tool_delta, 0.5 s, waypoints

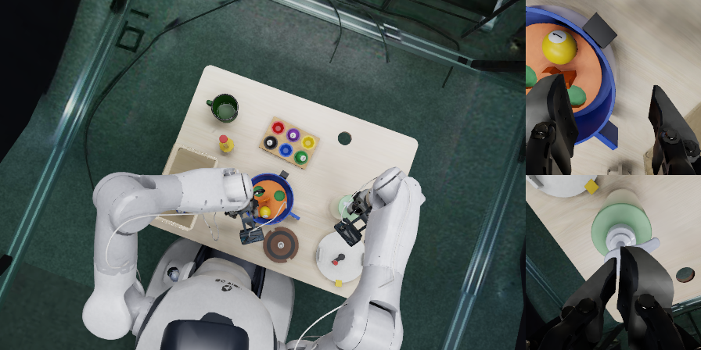R 263 1245 2, -20 97 -17, -65 1 76, 0. L -58 1408 -7, 9 96 -27, -97 2 -25, 56. Camera 1535, 0 100 8, 100 0 0

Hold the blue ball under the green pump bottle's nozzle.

R500500500500500500500 L429694493510537474501
